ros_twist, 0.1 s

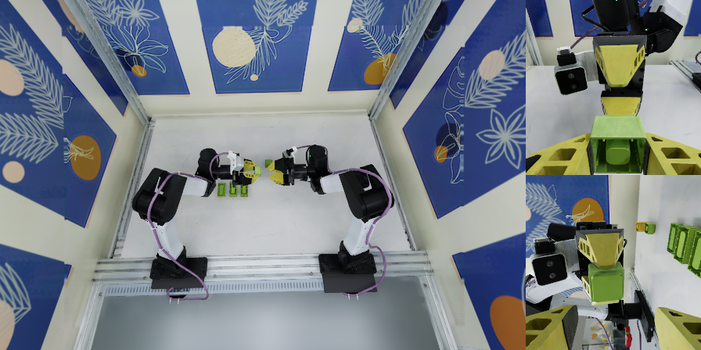R 316 -34 155, 4 99 -9, -2 -9 -100, 53. L 317 17 161, 2 -100 -8, -100 -2 -1, 31. Camera -167 -5 965, 51 0 -86, -2 -100 -1

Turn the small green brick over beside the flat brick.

right_twist: {linear: {x: 0.074, y: 0.001, z: -0.042}, angular: {x: -0.70, y: -0.09, z: -0.13}}
right_gripper: {position: 0.054}
left_twist: {linear: {x: 0.008, y: 0.088, z: -0.046}, angular: {x: 0.70, y: -0.02, z: -0.03}}
left_gripper: {position: 0.000}
